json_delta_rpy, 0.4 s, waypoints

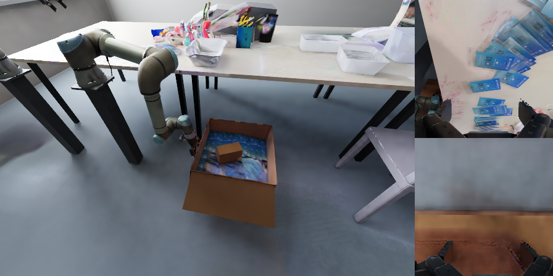R 5 -887 -508, -1 -23 -97, 100 -4 0, 87. L 416 93 274, 3 -57 -82, 100 6 0, 88. Camera -739 -1131 450, 68 15 -72, 20 -98 -2

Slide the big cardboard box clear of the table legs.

{"right": {"position": {"x": -1.4, "y": -16.5, "z": 12.4}, "rotation": {"roll": -1.1, "pitch": 0.2, "yaw": 0.1}}, "left": {"position": {"x": -0.2, "y": 0.1, "z": -0.1}, "rotation": {"roll": -0.1, "pitch": 0.0, "yaw": 0.0}}}
